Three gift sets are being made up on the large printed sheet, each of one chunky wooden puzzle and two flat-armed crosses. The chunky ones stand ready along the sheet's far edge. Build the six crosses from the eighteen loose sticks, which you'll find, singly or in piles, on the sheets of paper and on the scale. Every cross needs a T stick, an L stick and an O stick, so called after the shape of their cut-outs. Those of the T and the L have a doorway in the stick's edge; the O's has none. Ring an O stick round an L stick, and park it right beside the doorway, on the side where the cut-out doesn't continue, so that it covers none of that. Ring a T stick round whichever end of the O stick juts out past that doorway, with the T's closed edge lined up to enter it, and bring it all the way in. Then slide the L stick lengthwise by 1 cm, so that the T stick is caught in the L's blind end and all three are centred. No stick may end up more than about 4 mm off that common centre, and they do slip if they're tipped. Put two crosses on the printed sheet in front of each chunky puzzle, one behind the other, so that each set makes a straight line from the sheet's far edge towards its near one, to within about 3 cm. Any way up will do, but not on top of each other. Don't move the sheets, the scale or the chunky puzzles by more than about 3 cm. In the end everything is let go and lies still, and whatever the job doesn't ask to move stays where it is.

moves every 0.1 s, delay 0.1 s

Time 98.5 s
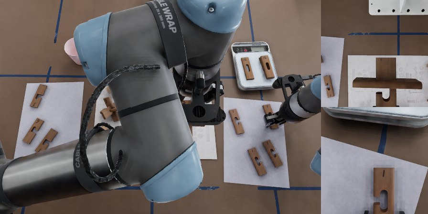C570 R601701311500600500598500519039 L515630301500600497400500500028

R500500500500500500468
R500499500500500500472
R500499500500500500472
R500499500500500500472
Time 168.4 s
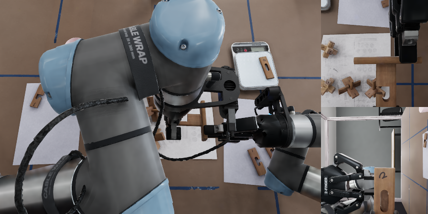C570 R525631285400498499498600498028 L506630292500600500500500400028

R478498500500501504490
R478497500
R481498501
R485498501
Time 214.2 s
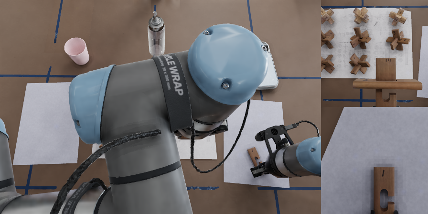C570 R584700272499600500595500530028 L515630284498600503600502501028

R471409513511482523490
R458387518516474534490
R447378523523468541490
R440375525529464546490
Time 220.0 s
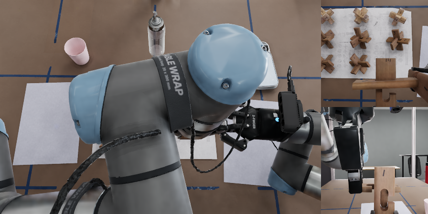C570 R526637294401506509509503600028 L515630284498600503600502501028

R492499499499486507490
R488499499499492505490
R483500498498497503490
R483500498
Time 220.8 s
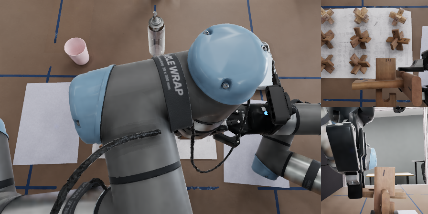C570 R521636294400500499499506600028 L515630284498600503600502501028

R490500499
R492500499
R493500499
R494500499
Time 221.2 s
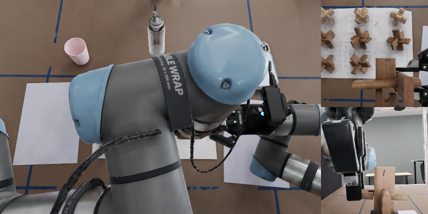C570 R519636294400500499499505600028 L514630284498600503600502501028

R496500499
R497500499
R498500499
hold
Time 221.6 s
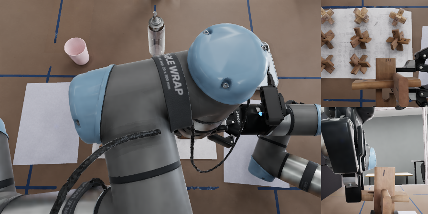C570 R518636294400500499499505600028 L515630284498600503600502501028

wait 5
R498499500
R496500500
R493500501500499500490
R490500501501498500490
R491500501
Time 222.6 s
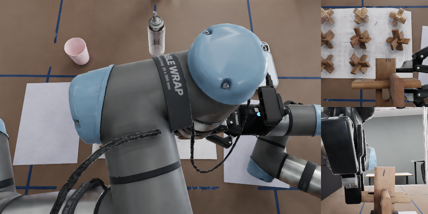C570 R517636294400500499499505600028 L515630284498600503600502501028

R493500501
R496500501 L500500502
R498500501 L500501505
L499501507
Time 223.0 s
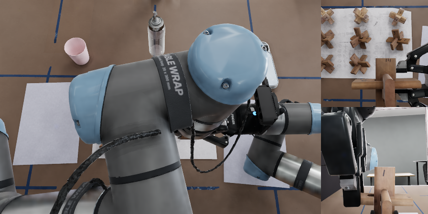C570 R515636294400500498498505600028 L515630284498600503600502501028

L499501509
L499500509
L500500508
L500500506
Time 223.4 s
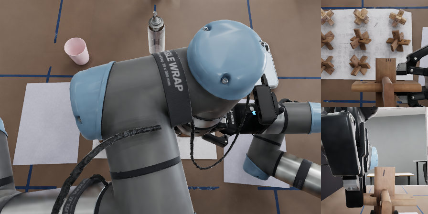C570 R514636294400500498498505600028 L515630285498600503600502501028

L500500504
R501500500500500500514 L500500503
R502500500500500500513
R510500500500500500513
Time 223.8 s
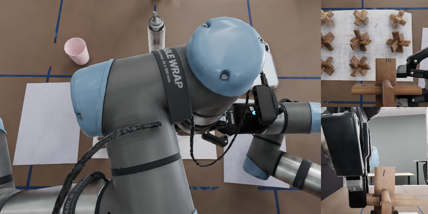C570 R514636294400500498498505600028 L515631286498600503600502501028

R518500500500500500513
R522497501500500495495
R523494501499500490483
R517488501499500482483
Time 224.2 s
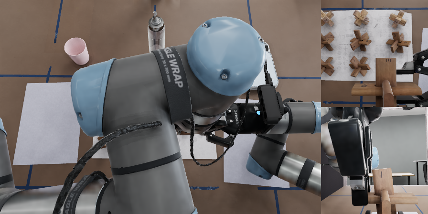C570 R518636294400501497497504600041 L514631286498600503600502501028

R511484501499500475483
R507483501500500474495
R504483500500501474500
R503487500500501481500
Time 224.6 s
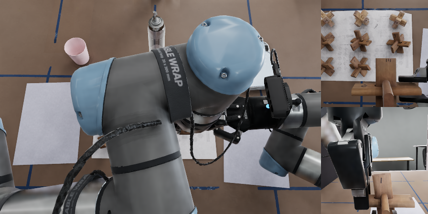C570 R520632294402518497498505600024 L514631286498600503600502501028

R503492499500501488500
R502496499499500493476
R502499500499500497476
R501500500500500498476
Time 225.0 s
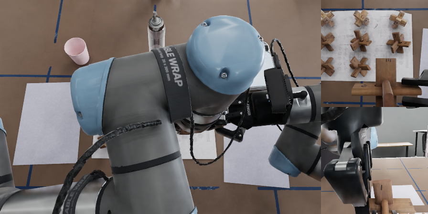C570 R521630294405530498499505600024 L514631286498600503600502501028

hold
R501500500500500499488
R500500500500500500490
R500500500500500500490
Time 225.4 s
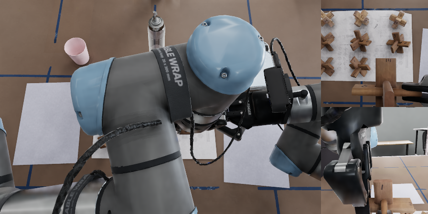C570 R521630294405532498499505600010 L514631286498600503600502501028

R500500500500500500490
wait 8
L500500500500500500518
L500499500500500500518
L500498499500500500518
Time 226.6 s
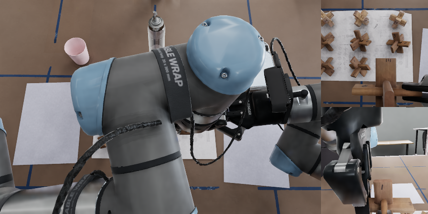C570 R521630294405532498499505600010 L514631286498600503600502501028

L500497499500500500518
L500490496500500500518
L500483493
L486478493500500500540
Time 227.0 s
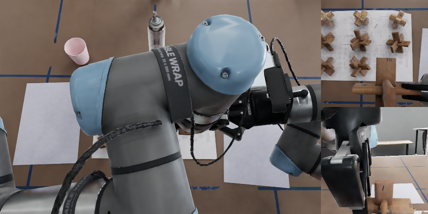C570 R521630294405532498499505600010 L515630286498600503600502501046

L473475494500500500540
R503503500496500497490 L446480501500500500540
R506506500492499495490 L424486507500500500540
R513519500481499487490 L401495514500500500534
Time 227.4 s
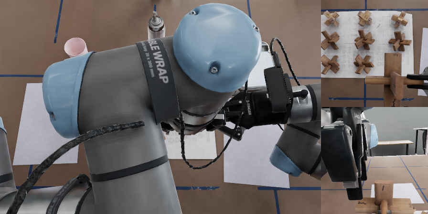C570 R521630294405532497499506600010 L509624285499600503600501500061

R519530500473500481490 L387499517500500500519
R525552500465501474490 L378503520
R529570500461503469490 L373505521
R531589500461504466490 L373506520
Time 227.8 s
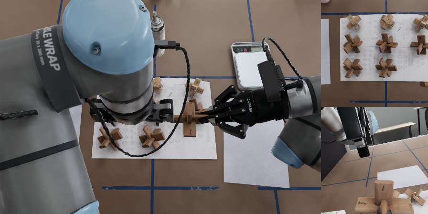C570 R525637294411544489501526597010 L484624288499600503600501500086

R531601500462506465490 L375507520
R530611500466507467490 L375508520
R528617500469507468490 L374509520
R522606499476506475490 L375510520
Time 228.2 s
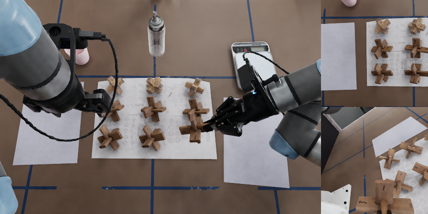C570 R532660295425562476516552584010 L454626294499600503600501500087

R516592498482505481490 L377511519
R510568498489503488490 L398510516
R505549498494502493490 L418508512
R502532498497501496490 L445505508
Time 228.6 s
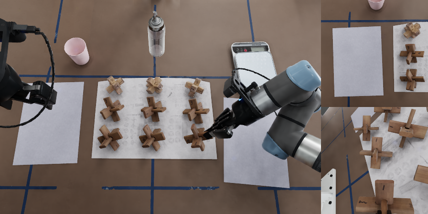C570 R537683295436570468530561574010 L426628299499600503600501500087

R501520498 L467503504
R500512499 L482501502
R500507499 L490500501
R499504499500500500522 L495500501
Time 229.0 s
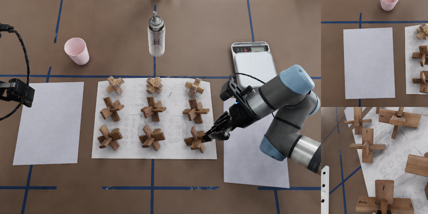C570 R537689294437571468532561572010 L416629300499600503600501500087

R499502499500499500522 L497500501
R499501499500499500522 L498500500
R499501499500499500522
R500500499499500500515
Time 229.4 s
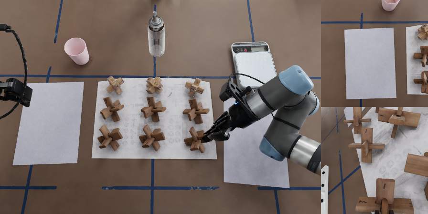C570 R537689294437571468531561572024 L415629300499600503600501500087

hold
hold
hold
hold
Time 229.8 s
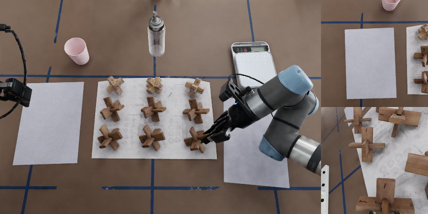C570 R537689294437570467531562572032 L415629300499600503600501500087

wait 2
R503497502
R505495503
R512485507
R517476510
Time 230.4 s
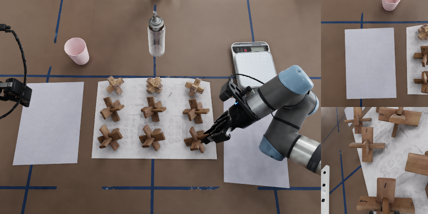C570 R538689294437570467532562572032 L415629300499600503600501500087

R526456514501500500528
R533440517501500500528
R540432520501500500528
R546429522500500500528
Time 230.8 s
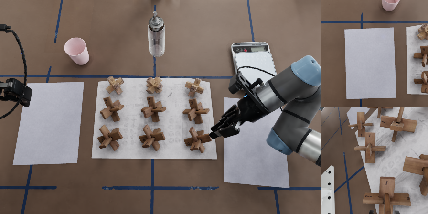C570 R543680297437570467532562572038 L415629300499600503600501500087

R542444520500500500516
R536458517
R525474512
R516485507
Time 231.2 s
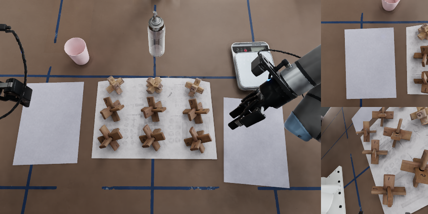C570 R553666302437570467532562572060 L415629300499600503600501500087

R509492504
R504496502
R502498501
hold
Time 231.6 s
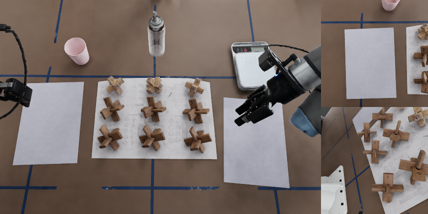C570 R556663303437570467532562572060 L415629300499600503600501500087

hold
hold
hold
hold
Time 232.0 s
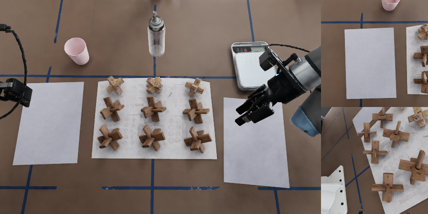C570 R556663303437570467532562572060 L415629300499600503600501500087

hold
hold
hold
hold
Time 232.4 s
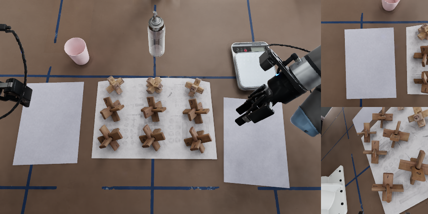C570 R556663303437570467532562572060 L415629300499600503600501500087

hold
hold
hold
hold
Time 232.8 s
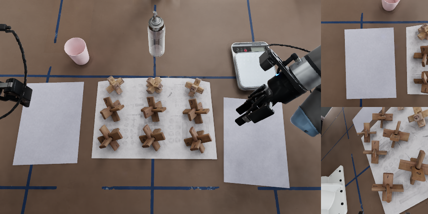C570 R556663303437570467532562572060 L415629300499600503600501500087

done
